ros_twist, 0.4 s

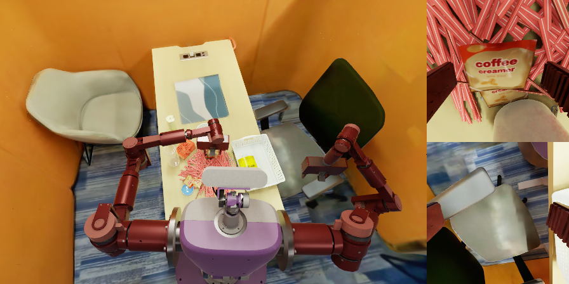R 308 -417 165, -2 -2 -100, 3 100 -3, 92. L 482 63 41, 0 2 -100, 1 100 2, 76. Camera -91 45 1225, 47 1 -88, 2 -100 0

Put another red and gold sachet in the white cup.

right_twist: {linear: {x: 0.000, y: 0.000, z: 0.000}, angular: {x: 0.00, y: 0.00, z: 0.00}}
right_gripper: {position: 0.092}
left_twist: {linear: {x: 0.007, y: 0.000, z: -0.006}, angular: {x: 0.00, y: 0.00, z: -0.02}}
left_gripper: {position: 0.073}
